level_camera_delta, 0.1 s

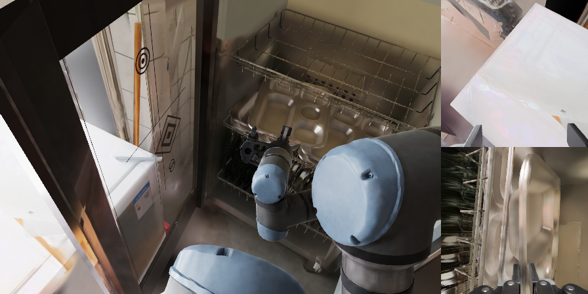R 249 678 650, 32 40 86, 13 -92 38, 13. L -466 407 279, -9 88 47, 99 1 16, 87. Camera 1019, 6 75 66, 100 -8 0

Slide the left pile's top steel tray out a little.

R486500463518501494487
